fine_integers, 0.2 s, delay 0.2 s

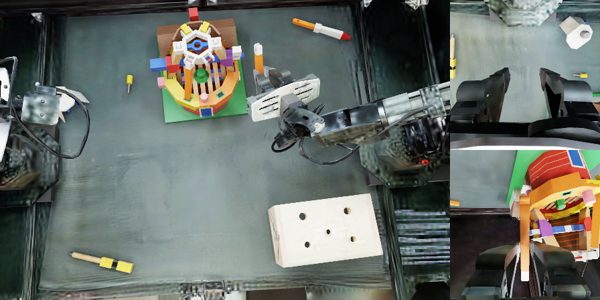R 138 -122 189, 75 38 -54, -35 92 15, 11. L 4 326 273, 1 0 -100, 100 1 1, 37. Camera -191 -26 901, 23 -2 -97, -5 -100 0
13767,-12174,18871,-3039,21426,3776,1086,427,32646,27323,22056,22314,91,3661

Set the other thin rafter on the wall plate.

10285,-6773,16660,-5547,20526,3700,0,420,32642,27327,22044,22331,75,3776
